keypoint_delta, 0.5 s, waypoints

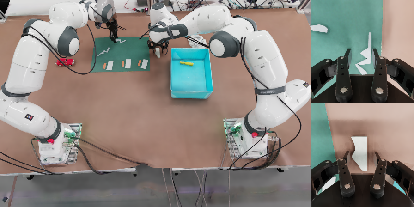R 1 1011 885, 0 100 -2, 100 0 1, 53. L -302 1002 999, -1 100 0, 8 0 100, 41. Camera 1028, -2 90 43, 100 2 0

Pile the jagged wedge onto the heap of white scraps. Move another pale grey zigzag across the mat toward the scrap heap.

R496502501496501503505500504 L504510506501499497501500506
